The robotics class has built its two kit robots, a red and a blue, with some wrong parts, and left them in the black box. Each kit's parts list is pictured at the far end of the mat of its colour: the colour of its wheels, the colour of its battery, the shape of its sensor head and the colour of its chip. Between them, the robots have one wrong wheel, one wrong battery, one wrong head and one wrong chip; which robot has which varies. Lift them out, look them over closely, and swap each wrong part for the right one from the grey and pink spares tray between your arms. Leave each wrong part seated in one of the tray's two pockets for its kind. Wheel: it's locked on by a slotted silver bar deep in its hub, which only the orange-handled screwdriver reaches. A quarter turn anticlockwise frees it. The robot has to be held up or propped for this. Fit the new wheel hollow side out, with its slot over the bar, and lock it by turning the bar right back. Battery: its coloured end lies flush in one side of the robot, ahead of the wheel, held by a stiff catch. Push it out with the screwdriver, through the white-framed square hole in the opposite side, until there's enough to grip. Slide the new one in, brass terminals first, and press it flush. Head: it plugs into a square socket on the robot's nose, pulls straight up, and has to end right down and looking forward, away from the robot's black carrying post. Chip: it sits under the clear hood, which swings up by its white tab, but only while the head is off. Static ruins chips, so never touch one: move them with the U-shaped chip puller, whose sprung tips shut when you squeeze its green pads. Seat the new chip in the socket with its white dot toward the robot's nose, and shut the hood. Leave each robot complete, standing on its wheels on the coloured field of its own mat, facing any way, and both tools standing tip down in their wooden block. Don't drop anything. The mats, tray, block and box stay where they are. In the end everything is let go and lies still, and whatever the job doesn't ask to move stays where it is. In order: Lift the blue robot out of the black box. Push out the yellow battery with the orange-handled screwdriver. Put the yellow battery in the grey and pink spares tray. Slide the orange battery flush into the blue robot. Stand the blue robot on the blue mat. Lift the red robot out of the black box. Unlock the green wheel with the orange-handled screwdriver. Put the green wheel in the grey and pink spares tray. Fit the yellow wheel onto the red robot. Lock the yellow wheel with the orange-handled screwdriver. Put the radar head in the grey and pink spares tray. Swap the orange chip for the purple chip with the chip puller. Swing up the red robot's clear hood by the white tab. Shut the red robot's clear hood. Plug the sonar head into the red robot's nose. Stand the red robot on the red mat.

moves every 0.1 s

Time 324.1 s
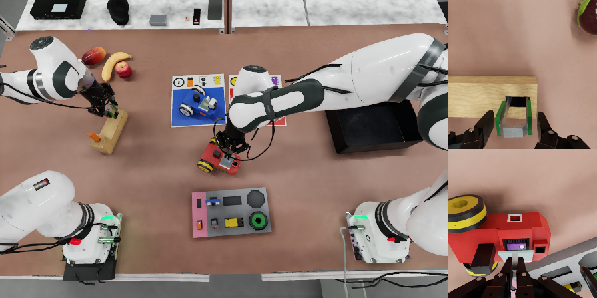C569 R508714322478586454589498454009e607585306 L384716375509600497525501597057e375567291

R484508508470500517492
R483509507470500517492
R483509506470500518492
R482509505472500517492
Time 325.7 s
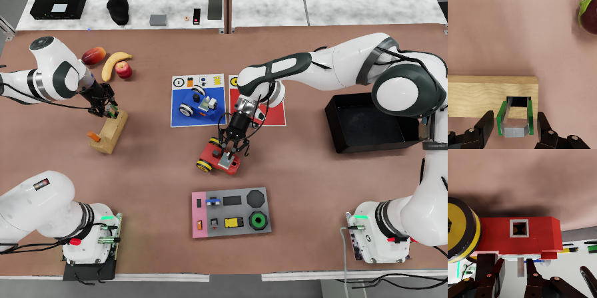C569 R506719323461545420590499456030e610610330 L384716375509600497525501597057e375567291

R496502505
R497502504
R497502504
R498502504
R498502504
R498502504
R498502504
R498502504
R498502504
R498502504
R498502504
R498502504
R498502504
R498502504
R498502504
R498502504
R498502504
R498502504
R498502504
R498502504
R498502504
R498502504
R498502504
R501498511 L499492500
R505494518 L499483501
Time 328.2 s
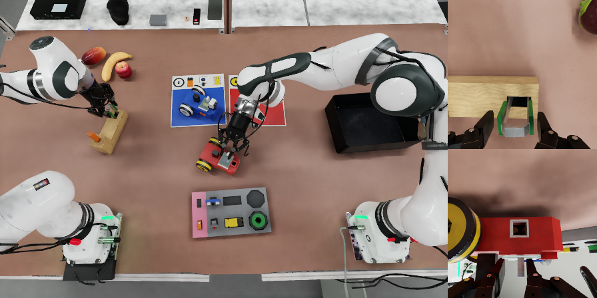C569 R505719324460544420590499455030e610610330 L384715374508600496525501597057e375567290

R509489527 L498472501
R515484532 L498464503
R516471524505498499540 L499458503
R515460514511496498540 L500456502
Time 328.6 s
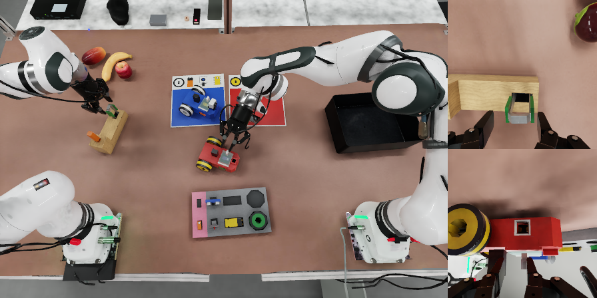C569 R506716332457545422588502453037e612609330 L382706374507600496523502597057e381565283

R509444489523491496540 L501449493502503501500
R505430466534488493531 L502443485503503502500
R501437439543485490519 L503443479503503504500
R503450420548485487507 L503444474504502506500
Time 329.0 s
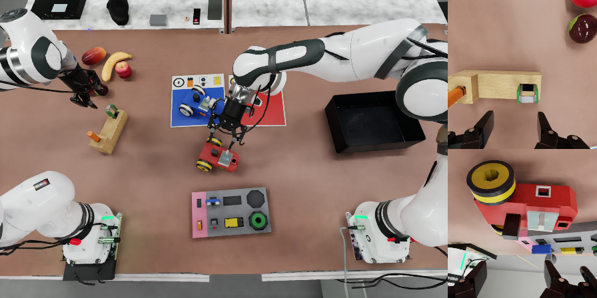C569 R499700326464564432592514464074e611594319 L382690371504600496524503597057e392563270

R505471409548485485500 L503457476504502505500
R507486408547485485500 L502469480504502503500
R508506417545485485500 L501484487503502501500
R506519427543485486500 L500495494502502499500
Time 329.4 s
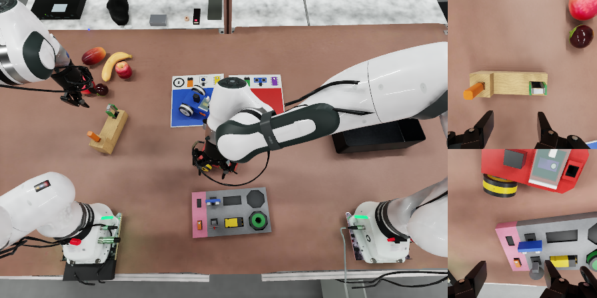C569 R494697295484592464599513489074e606578294 L382680365497600499523501597057e402565256

R506532448537487487500 L501502498501502497500
R505539466532489489500 L503505501500502496500
R505539486523493492500 L504504502500503496500
R503538498517496494500 L504504503500503496500
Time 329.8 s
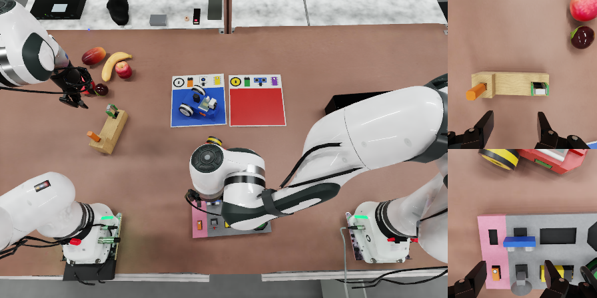C569 R494709278497600492600503506074e598580284 L382680365497600500524501597057e402565255

R501531508511499496500 L503503503500502496500
R499524513507501498500 L502503503500501497500
R499511514505502499500 L501503503
R500502514505502500500 L501503502
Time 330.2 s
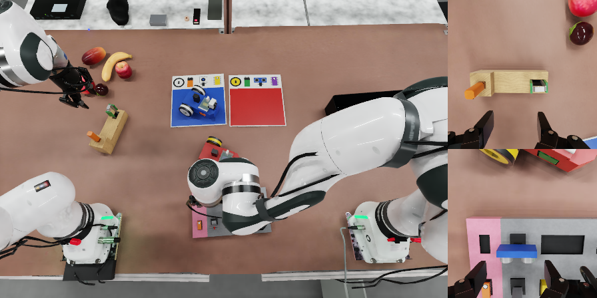C569 R494718278500600495600500509074e593584284 L382680365500600500525500597057e402565255

R500495512505502500500 L501502503
R501491511505502500500 L500501503
R502491510505503500500 L500500503
R503492510505503500500 L500499503
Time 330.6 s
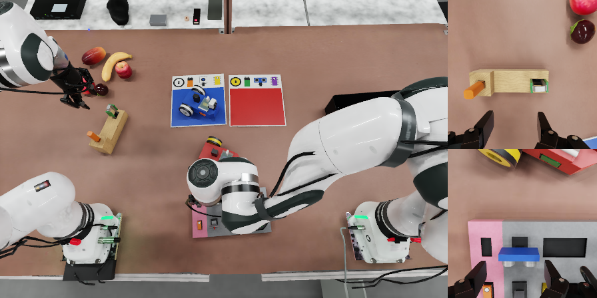C569 R493718279499600496600501508074e592584285 L383681365500600499525501597057e402565256

R504492508504502499500 L500498503
R504493506503501499500 L500498502
R505492504 L500498502
R505493503
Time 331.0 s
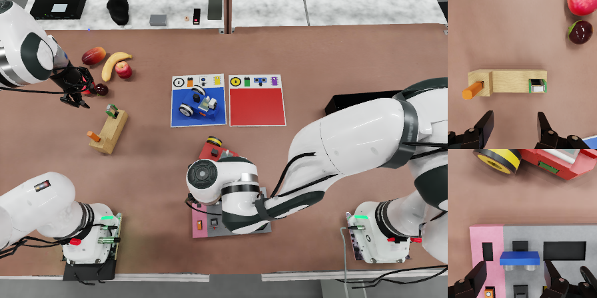C569 R493717281499600499600501507074e592584284 L383680365500600500525500597057e402565256

R505495502
R505498500
R504501499
R503503499
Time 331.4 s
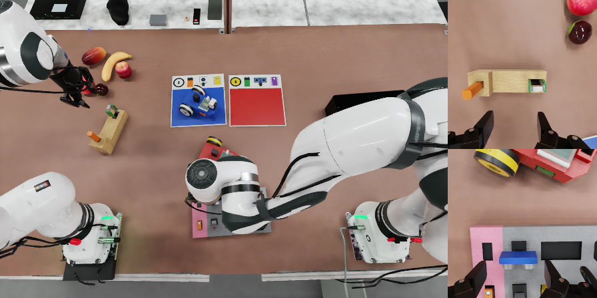C569 R493716281500600500600500507074e593583283 L383680365500600500525500597057e401565256

R503503499
R502502499
hold
hold
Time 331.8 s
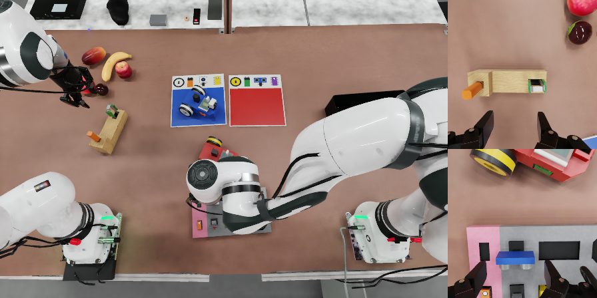C569 R494716281501600500600499507074e593583283 L383680366500600500525500597057e401565256

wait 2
R499506500
R498512500
R498518500
R497524499
R496525498
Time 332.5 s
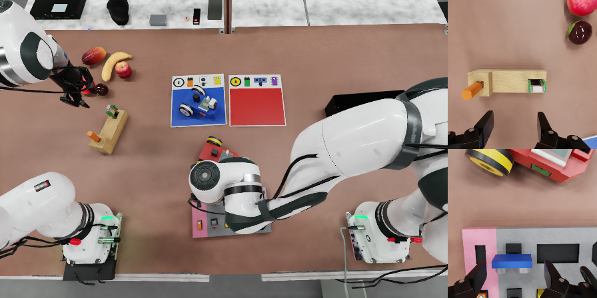C569 R495719281501600501600499507074e593584283 L383680366500600500525500597057e401565256

R494524498
R493519498
R493515498
R492511498
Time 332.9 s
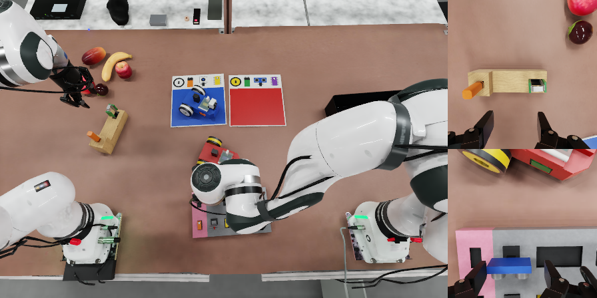C569 R496722281501600500600499507074e591585284 L383680365500600500525500597057e401565256

R492509498
R492509498
R492509499
R493508499
R493507500
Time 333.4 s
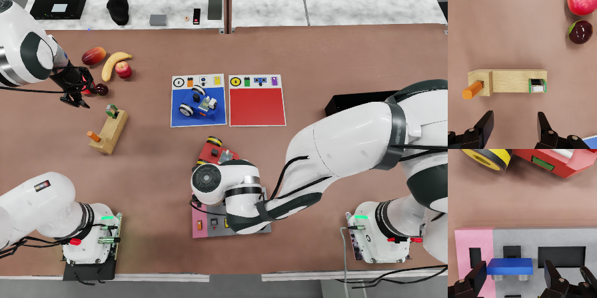C569 R496723281500600500600500507074e591586284 L383680365500600500525500597057e401565256

R493504500
R495501500
R497499500
R500498500
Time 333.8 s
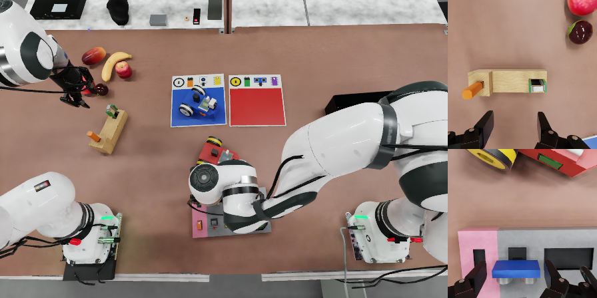C569 R493725281500600499600500507074e589587285 L383680365500600500525500597057e401565256

R502498500
R502498500
R503498501
R503498501
R503498501
R503498501
R503498501
R502498501
R502498501
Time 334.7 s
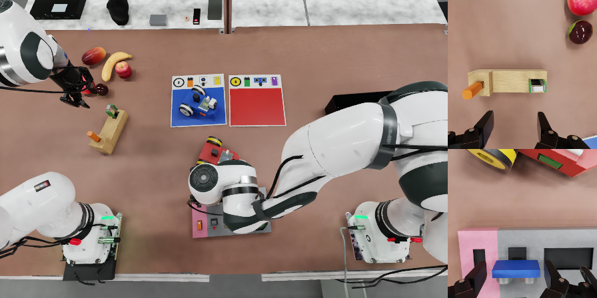C569 R494725281500600499600500507074e589587285 L383680365500600500525500597057e401565256

R502498501
R501498500
R501498500500500500460
R501498500500500500460
R501498500500500500460
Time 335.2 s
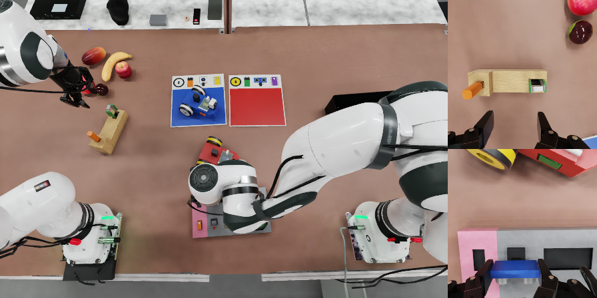C569 R494725281500600499600500507058e589587285 L383680365500600500525500597057e401565256

R501498500500500500460
R501499500500500500460
R501500500500500500460
R501500500500500500460
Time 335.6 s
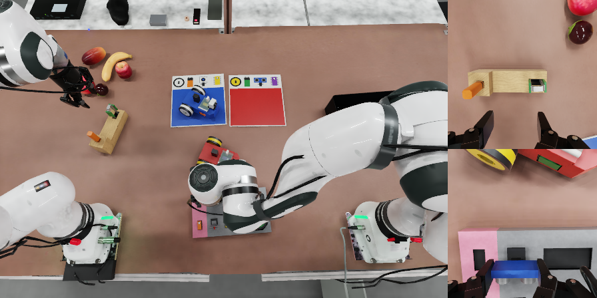C569 R494724281500600500600500507057e589587285 L383680365500600500525500597057e401565256

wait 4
R501497500
R501495500
R502491500
R502489499
R502484499
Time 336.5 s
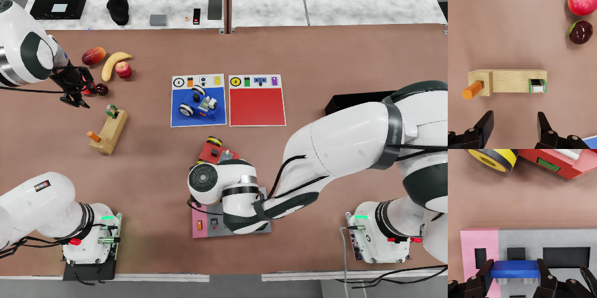C569 R494722281501600500600499507057e590586284 L383680365500600500525500597057e401565256

R502479499
R502473500
R503469500498499501490
R510461510497486501490
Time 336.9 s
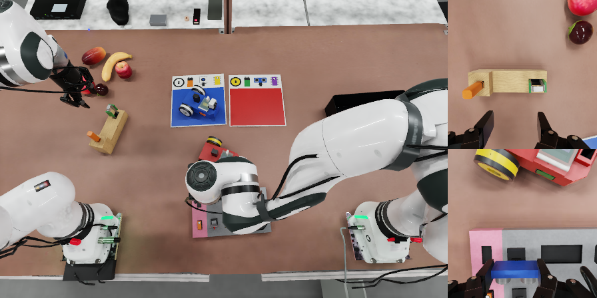C569 R493715282500600502600500508057e594583283 L383680365500600500525500597057e401565256

R517455521497474500490
R527458540497460500490
R533462553497451500490
R538475561497446501490
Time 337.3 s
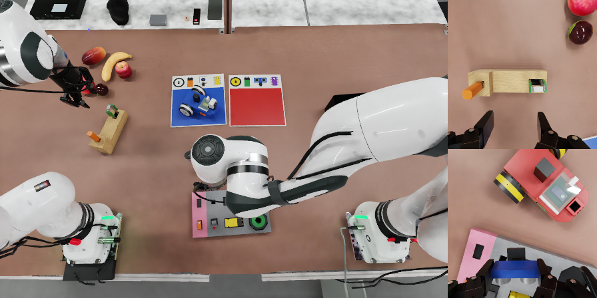C569 R500703295501600502589499546057e603577285 L383680365500600500525500597057e401565256

R541486564497444501490
R538495558497448501490
R533500551497453501490
R523507536497463501490
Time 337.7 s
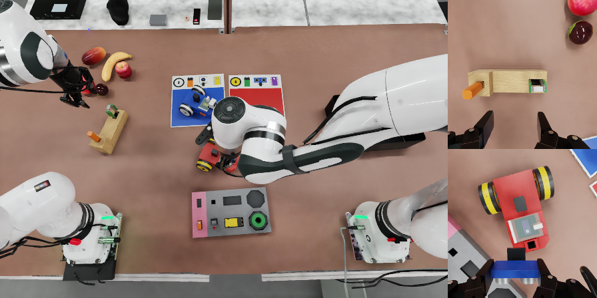C569 R512701316501600502555498584057e611574289 L383680365500600500525500597057e401565256

R515513524497471502490
R506517510497482502490
R498520501497489503490
R493517498498494503490
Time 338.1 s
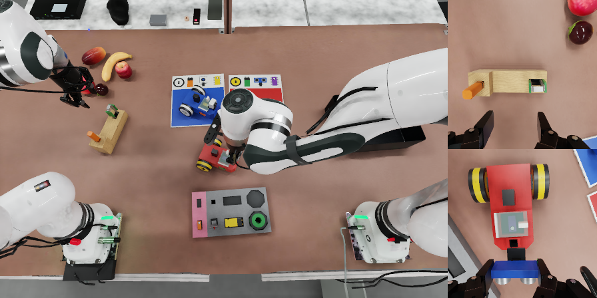C569 R517703321502600501540498592057e612574290 L383680365500600500525500597057e401565256

R490513498498495503490
R489510499498496503490
R488508500498496504490
R488508500498496504490
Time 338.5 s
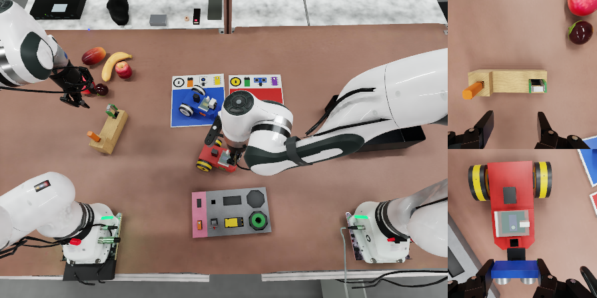C569 R517705321502600500539499592057e612574291 L383680365500600500525500597057e401565256

R488508500498497503490
R491507500498498502490
R493505500
R494502502
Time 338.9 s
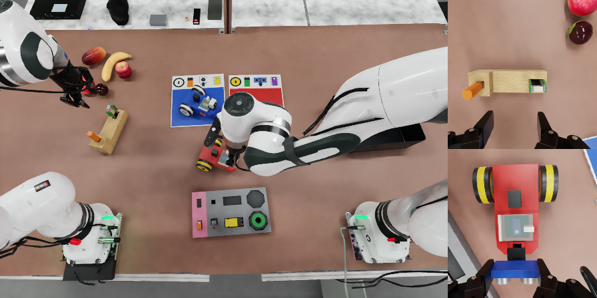C569 R516707320500600499537501593057e611575292 L383680365500600500525500597057e401565256

R495499502
R496498502
R498498501
hold
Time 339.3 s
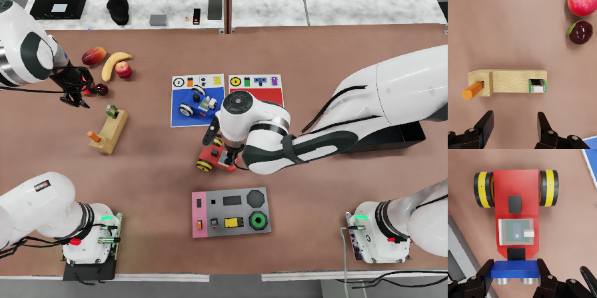C569 R514707321499600499537502593057e611575293 L383680365500600500525500597057e401565256

hold
R502500499
R502500500
R502500500
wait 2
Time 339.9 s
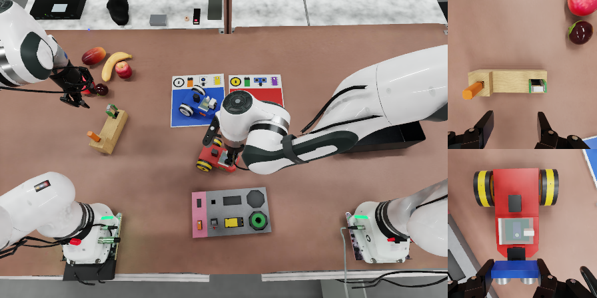C569 R514707321500600499537501593057e611576293 L383680365500600500525500597057e401565256

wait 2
R500503499
R499507499
R499510499
R499512499
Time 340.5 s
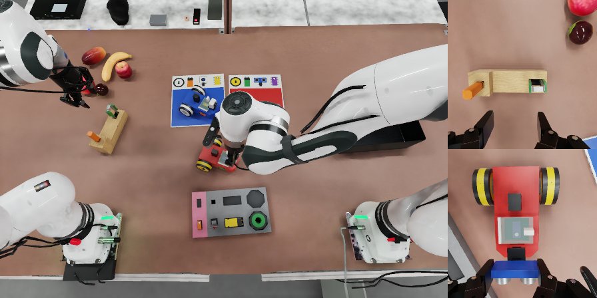C569 R515708320501600499536501593057e610576294 L383680365500600500525500597057e401565256

R498510499
R497507500
R496504501
R496502502
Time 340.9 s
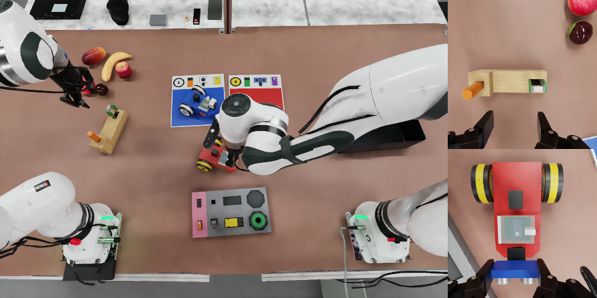C569 R515710320501600498535502594057e609577295 L383680365500600500525500597057e401565256

R496501502501502502490
R497501501
R498501500
hold
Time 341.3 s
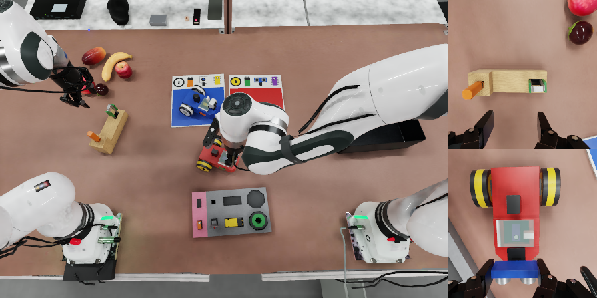C569 R514710321500600498537502593057e609577295 L383680365500600500525500597057e401565256

R500501498
hold
hold
hold
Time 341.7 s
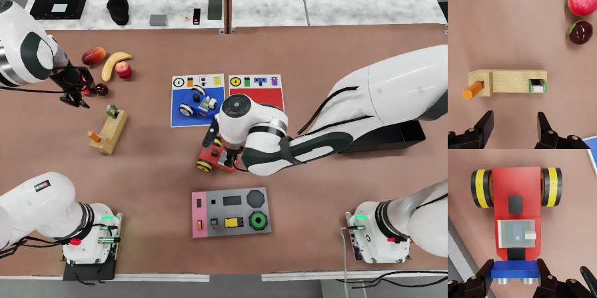C569 R514710320500600499537501593057e609577295 L383680365500600500525500597057e401565256

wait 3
R502501500
R502502500
R502503500
R501503500
R501503499
R501503499
R501505499
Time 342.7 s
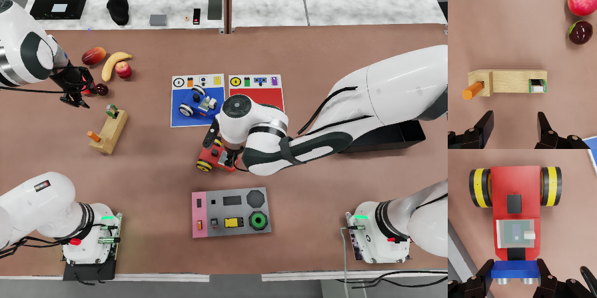C569 R514711320500600499537501593057e609577295 L383680365500600500525500597057e401565256

R501506499
R500505499
R500503499
hold
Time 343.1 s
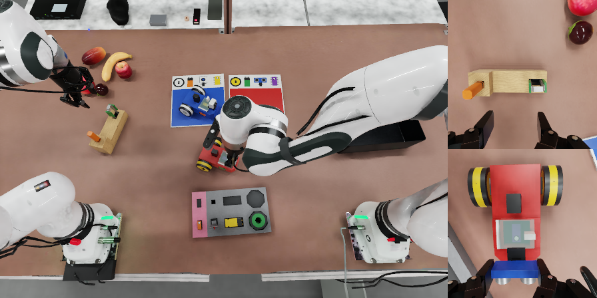C569 R514712320500600499537501593057e608578295 L383680365500600500525500597057e401565256

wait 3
R500505500
R500510500
R500513500
R500514500
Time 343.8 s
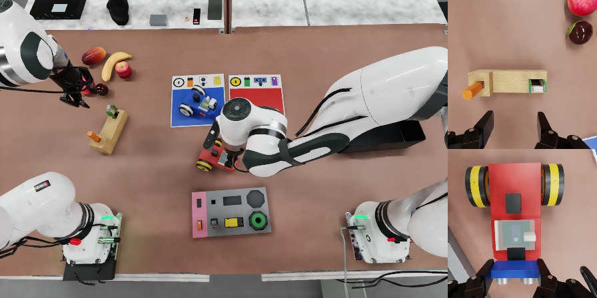C569 R514714320500600499537501593057e608578296 L383680365500600500525500597057e402565256

R500510500
R500506500
R500502500500500500518
R500502500500500500518
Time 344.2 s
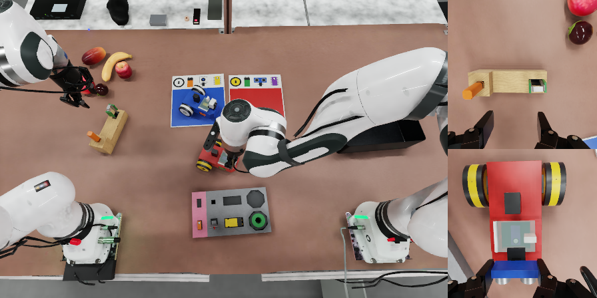C569 R514716320500600499537501593059e607579297 L383680365500600500525500597057e402565256

R500502500500500500518
R500502500500500500513
hold
hold
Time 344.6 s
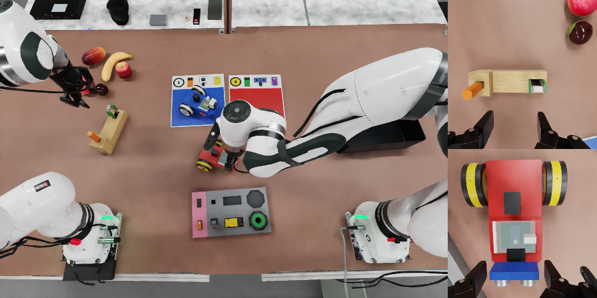C569 R514717320500600499537501593074e607579297 L383680365500600500525500597057e402565256

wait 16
R501491500
R501482500
R501472499
R503465498
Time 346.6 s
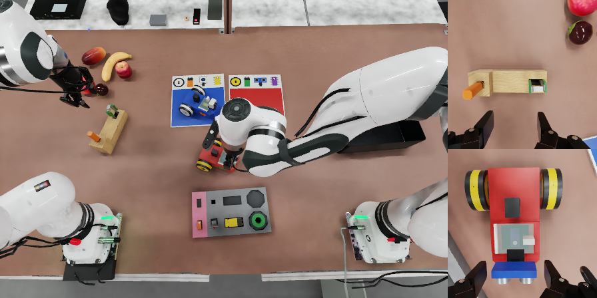C569 R513713321499600501537500593074e608578296 L383680365500600500525500597057e402565256

R491464502498500499468
R479467507498500499468
R464477513497500499469
R453488515496500499485
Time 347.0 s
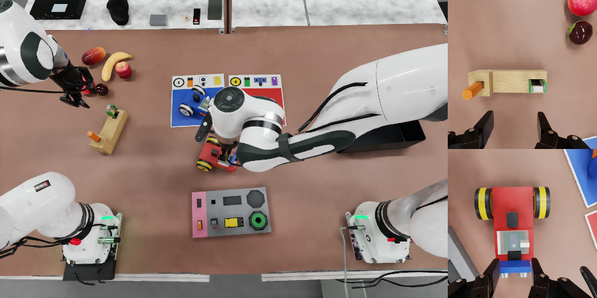C569 R509702324499600503537497593043e609576293 L383680365500600500525500597057e402565256

R453505513495499499500
R456521511495499499500
R470533509496499498500
R481537506496500498500
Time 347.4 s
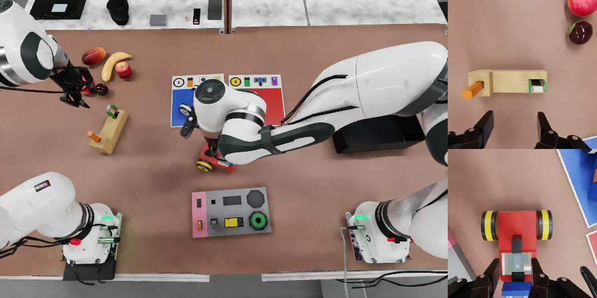C569 R497702327499600502536499593042e603582298 L383680365500600500525500597057e402565256

R490529503497500498500
R494519502
R495511502
R496507502
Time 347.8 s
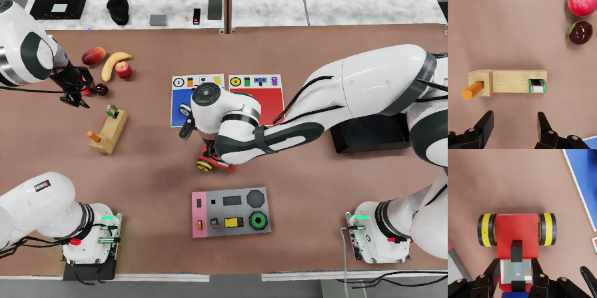C569 R496706327500600500536500593042e600585300 L383680365500600500525500597057e402565256

R496508502
R497508501
R498508500
R499506500
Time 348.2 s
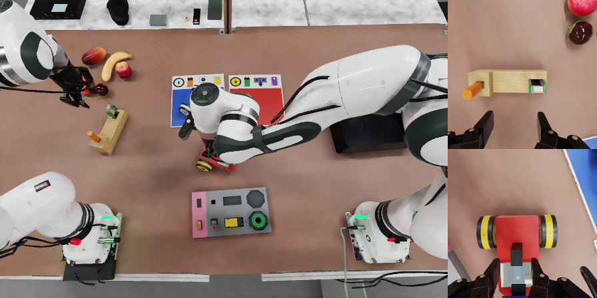C569 R495708328500600500537500593042e599587301 L383680365500600500525500597057e402565256

R499502500
hold
R501497500
R501497500
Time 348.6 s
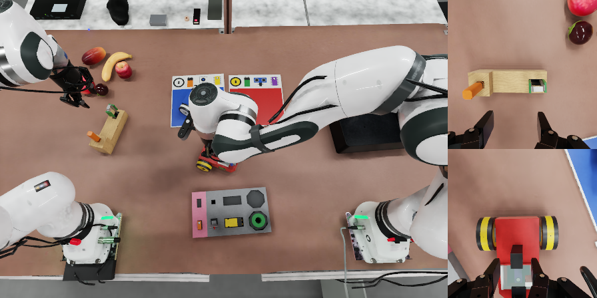C569 R495708328500600499537501593042e598588301 L383680365500600500525500597057e402565256

R502498500
R502499500
R502499500
R502499500
R502499500
R502499499
R502505499
R502511499
R502520499
R502529498
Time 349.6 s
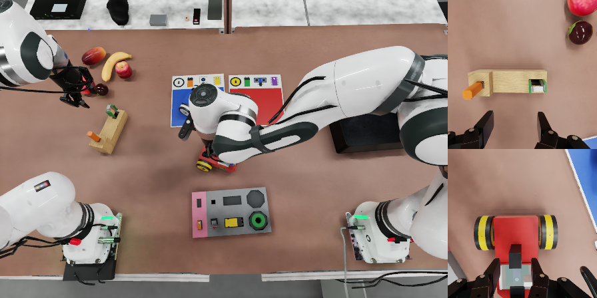C569 R496710328501600500536500593042e598588301 L383680365500600500525500597057e402565256

R500534498
R498536498
R497530498
R496524498
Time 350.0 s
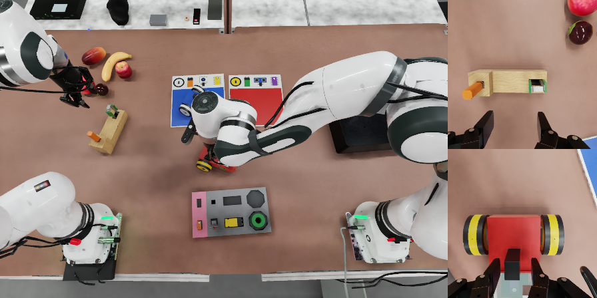C569 R497718328502600499535500594042e596591303 L383680365500600500525500597057e402565256

R496515498
R495509499
R495505499
R495505499
R495505499
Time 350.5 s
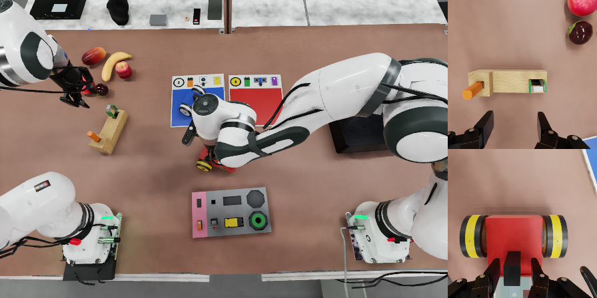C569 R496720328502600499535500594042e595592304 L383680365500600500525500597057e402565256

R496505499
R497505499
R499504499
R500503499
